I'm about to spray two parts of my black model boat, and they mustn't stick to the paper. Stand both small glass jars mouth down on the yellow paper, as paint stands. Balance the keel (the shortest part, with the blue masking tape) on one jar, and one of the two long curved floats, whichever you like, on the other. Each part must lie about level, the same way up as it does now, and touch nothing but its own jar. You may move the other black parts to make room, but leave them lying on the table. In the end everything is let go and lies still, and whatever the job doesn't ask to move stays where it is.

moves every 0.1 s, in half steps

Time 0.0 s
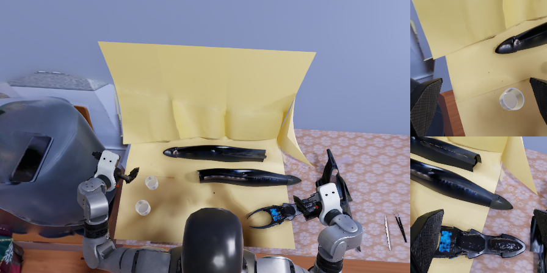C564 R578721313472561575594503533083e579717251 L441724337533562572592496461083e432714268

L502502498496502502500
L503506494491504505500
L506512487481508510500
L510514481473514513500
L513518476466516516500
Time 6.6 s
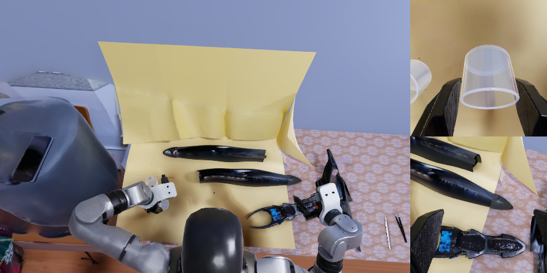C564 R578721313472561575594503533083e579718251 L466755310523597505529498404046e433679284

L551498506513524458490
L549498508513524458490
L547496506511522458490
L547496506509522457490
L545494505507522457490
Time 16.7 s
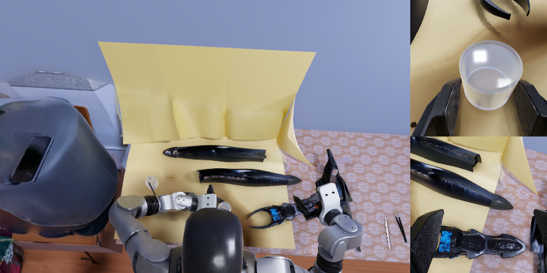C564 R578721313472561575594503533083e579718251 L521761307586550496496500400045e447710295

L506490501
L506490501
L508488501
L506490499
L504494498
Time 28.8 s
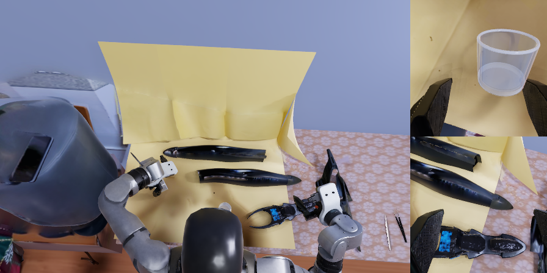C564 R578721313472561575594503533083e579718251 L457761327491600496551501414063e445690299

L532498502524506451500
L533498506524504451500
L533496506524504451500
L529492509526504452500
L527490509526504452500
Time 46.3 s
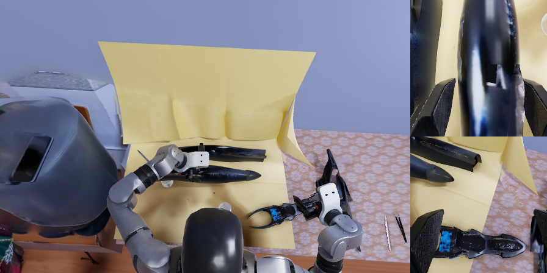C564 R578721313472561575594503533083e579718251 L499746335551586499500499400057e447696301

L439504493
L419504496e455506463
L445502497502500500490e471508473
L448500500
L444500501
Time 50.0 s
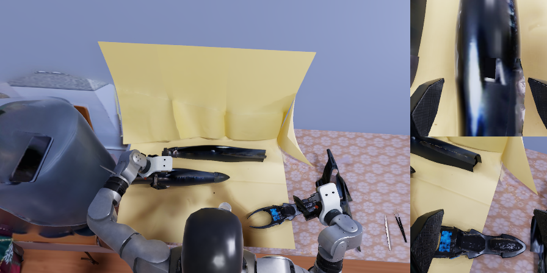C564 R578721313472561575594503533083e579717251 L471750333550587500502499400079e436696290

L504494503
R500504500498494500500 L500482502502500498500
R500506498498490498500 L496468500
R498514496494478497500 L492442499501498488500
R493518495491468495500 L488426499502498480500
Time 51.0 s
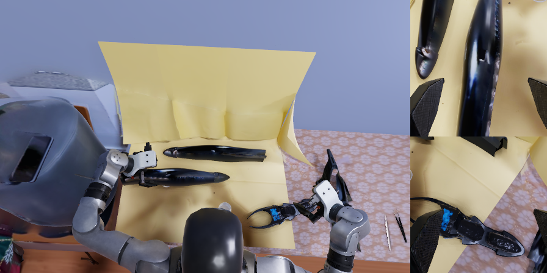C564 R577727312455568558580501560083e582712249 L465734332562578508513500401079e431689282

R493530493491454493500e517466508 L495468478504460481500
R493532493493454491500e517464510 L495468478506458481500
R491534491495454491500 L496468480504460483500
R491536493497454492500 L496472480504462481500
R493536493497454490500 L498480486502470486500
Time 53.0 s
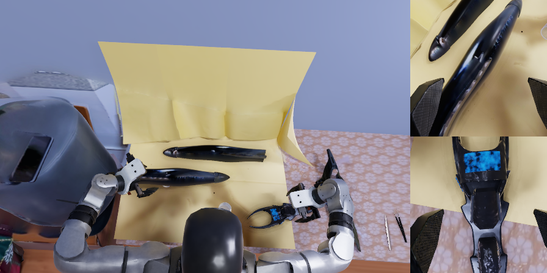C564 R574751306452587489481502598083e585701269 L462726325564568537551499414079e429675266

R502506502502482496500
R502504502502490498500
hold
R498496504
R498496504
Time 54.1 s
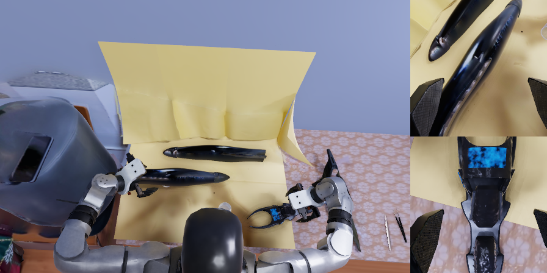C564 R574752306456588486472502596083e584701271 L462726325564568537551499414079e429675266

hold
hold
R498512498501500494500
R496522497503500488500
R495548495504500479500
R491568493503500475500
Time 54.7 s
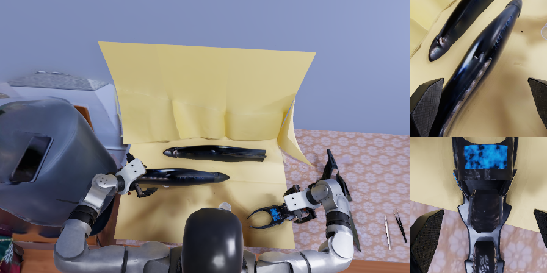C564 R573756305461591489474501597083e585701269 L462726325564568537551499414079e429675266

R493560495504498481500e500504498
R496544497503496488500e498502504
R502524496499498494460
R502512496498498496460
R502506498498498498460
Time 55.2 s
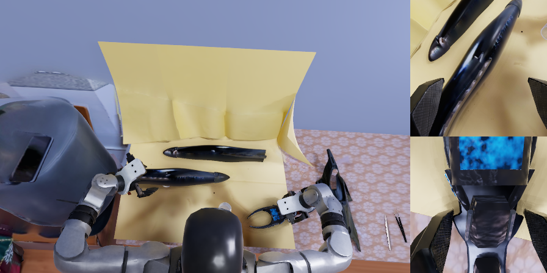C564 R572763305466594490473501596064e585702269 L462726325564568537551499414079e429675266

R502504498500498498460
R502504498500500498460
R502504498500500498460
R504480498
R504456498
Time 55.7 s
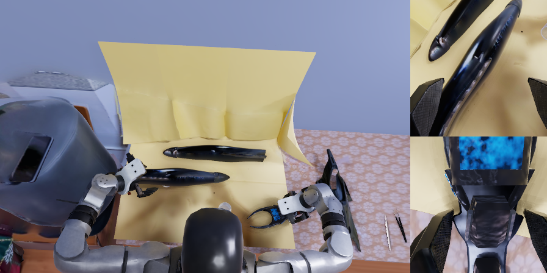C564 R573763305467594490474501596064e585701269 L462726325564568537551499414079e429675266

R500436498
R490428503
R488452503
R488476503
R493490505
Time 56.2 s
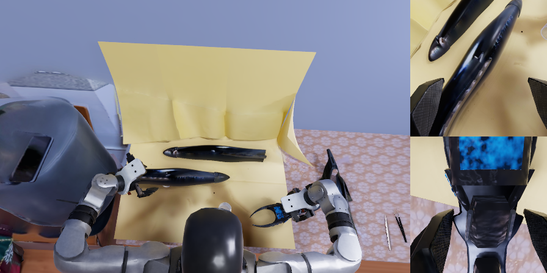C564 R573753305469594489473502596064e587695267 L462726325564568537551499414079e429675266

R495492505
R497492504
R497492504
R498494502
R498496502
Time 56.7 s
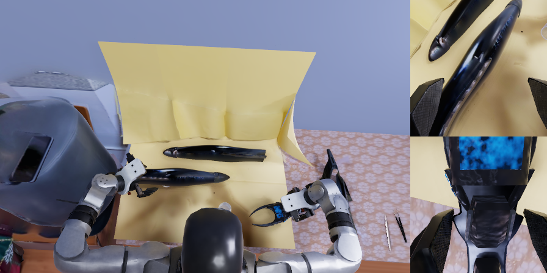C564 R573752305468594490474501596064e587695267 L462726325564568537551499414079e429675266

hold
hold
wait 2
R486494500
R472490499
R448488500500502500490
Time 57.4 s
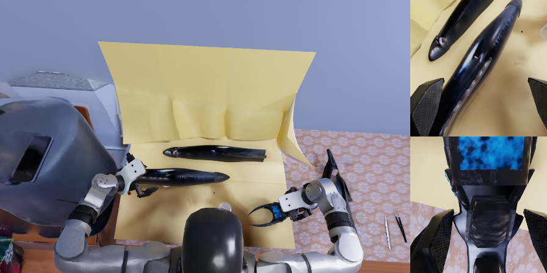C564 R571751305468594489473502596064e587694267 L462726325564568537551499414079e429675266

R430488502
R428488503500504500490
R426494501
R421502498498504500490
R417504498498504500490
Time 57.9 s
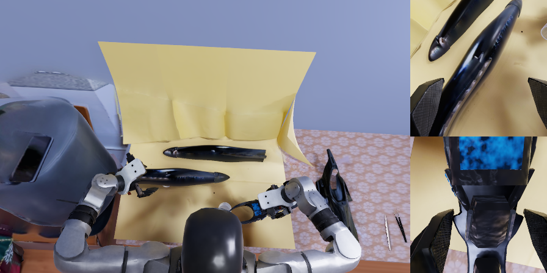C564 R552748306466594490475501597064e586695269 L462726325564568537551499414079e429675266

R445506499
R448506500500504496490
R440508501502504496490
R422508501
R450508500502504496490
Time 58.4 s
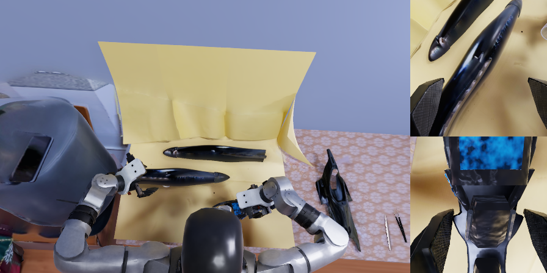C564 R537748306465593490477502597064e582700277 L462726325564568537551499414079e429675266

R452508500501504494490
R450510502502504496490
R442508503
R458510503502504496490
R470506504
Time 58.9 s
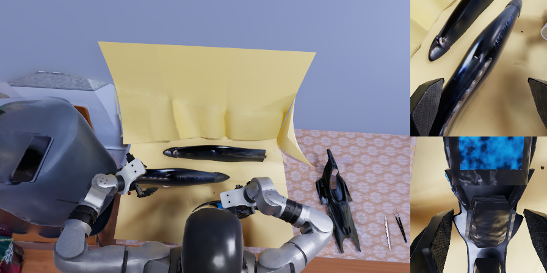C564 R526749306466594490479503598064e576705285 L462726325564568537551499414079e429675266

R476508503
R478510505
R476510505
R481508506
R485506508
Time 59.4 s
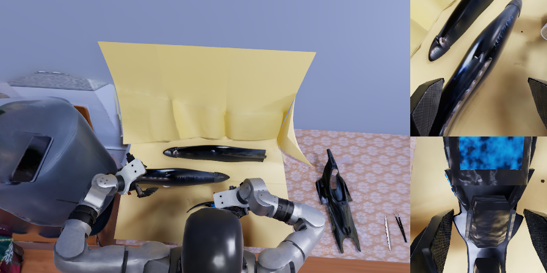C564 R522750305467594489480504598064e572706287 L462726325564568537551499414079e429675266

R487506508
R487506508
R491508507
R493510509
R495506509
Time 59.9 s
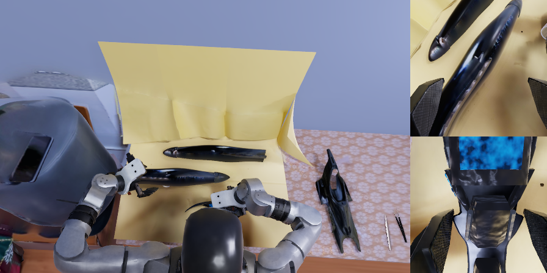C564 R520752305467594490481504598064e571707288 L462726325564568537551499414079e429675266

R495504507
R497502504
R495502505
R495502505
R495502505
R498502504
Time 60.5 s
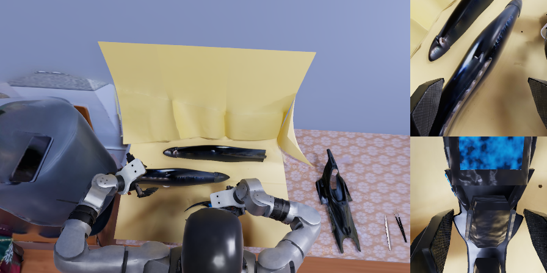C564 R520752306468594491480503598064e570708289 L462726325564568537551499414079e429675266

hold
hold
hold
hold
R500500500500502500519
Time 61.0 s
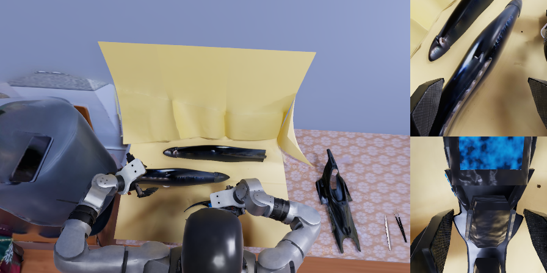C564 R519752306468594492480502598065e570708289 L462726325564568537551499414079e429675266

R500500500500502500519
R500500500500502500515
hold
hold
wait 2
R502486500
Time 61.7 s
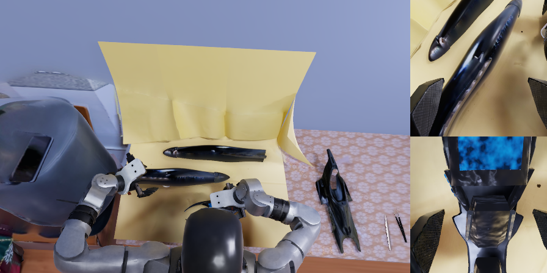C564 R519752306467594492481502598081e571708288 L462726325564568537551499414079e429675266

R504472500
R512446501499500508500
R518428500496500517500
R530424500495508525500
R538428497494512531500
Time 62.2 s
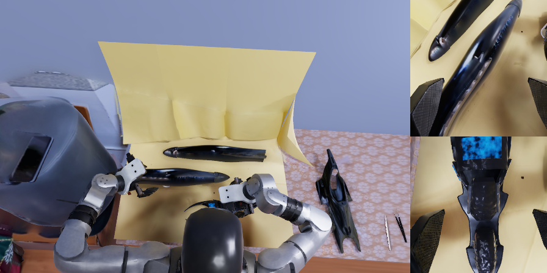C564 R525741307459591493486501599081e576703285 L462726325564568537551499414079e429675266

R550440498495522527500
R549448502501524522500e543470440
R539460503502522516500e532468452
R530466500502518514500
R524474499499516512500
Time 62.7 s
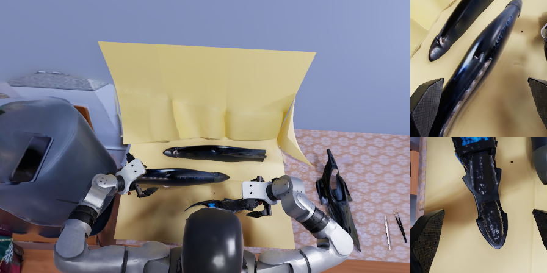C564 R534733307448585500501501600081e584699273 L462726325564568537551499414079e429675266

R524478501501514510500
R521480504501512508500
R519482504501510506500
R517486504499508506500
R514490502498508504500
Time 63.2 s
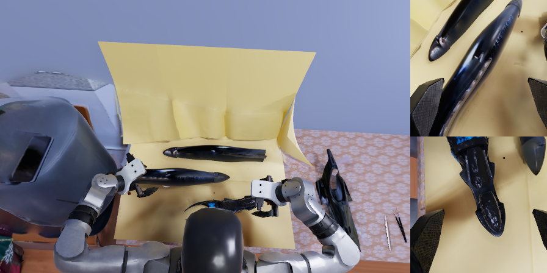C564 R539729307444583506510500599081e586697268 L462726325564568537551499414079e429675266

R512490501498508504500
R512490501498508504500
R514490500498508504500e506482485
R510492501498506504500e505482487
R506494499
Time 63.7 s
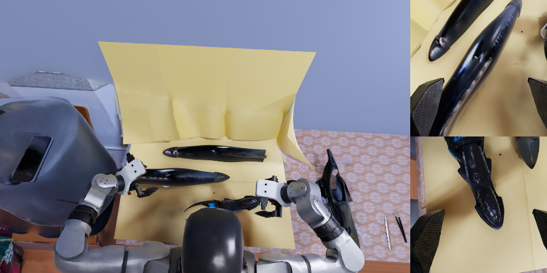C564 R541728307443582508515500599081e587695265 L462726325564568537551499414079e429675266

hold
hold
hold
hold
hold
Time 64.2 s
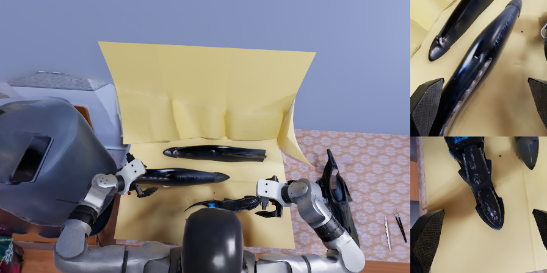C564 R541728307442581508515501599081e587695265 L462726325564568537551499414079e429675266

hold
hold
hold
hold
hold
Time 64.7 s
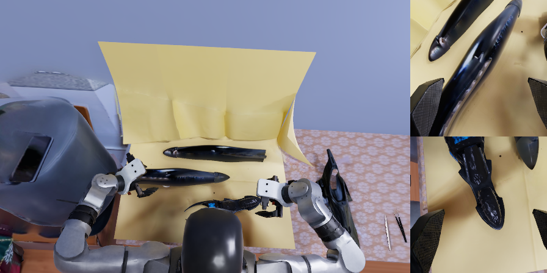C564 R541728307442581508515501599081e587694265 L462726325564568537551499414079e429675266

hold
hold
hold
hold
hold
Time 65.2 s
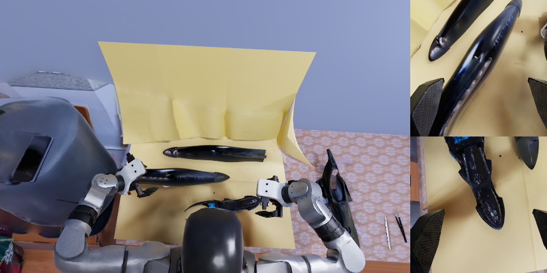C564 R542728307442581508515501599081e587694265 L462726325564568537551499414079e429675266

hold
hold
hold
hold
hold
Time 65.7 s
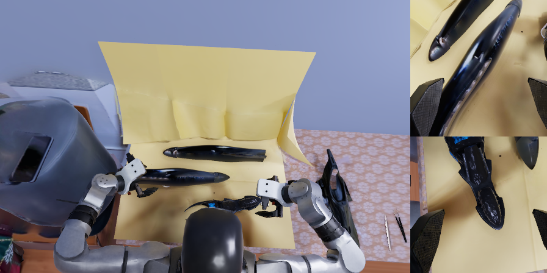C564 R542728307442581508515501599081e587694265 L462726325564568537551499414079e429675266

done
